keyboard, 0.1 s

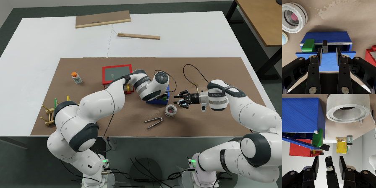R 240 976 533, -91 39 15, -14 4 -99, 42. L 107 961 552, 2 97 23, -99 0 11, 34. Camera 1130, -1 86 51, 100 1 0

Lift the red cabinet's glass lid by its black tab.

R> a1 w1
